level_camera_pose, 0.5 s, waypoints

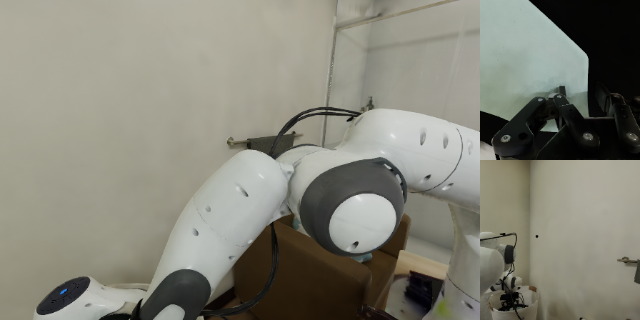R -267 628 275, 2 100 0, 9 0 -100, 45. Camera 458, 0 24 97, 100 -1 0
R433657319502600500509500400045

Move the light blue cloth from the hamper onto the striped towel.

R433657319500600500508500400041
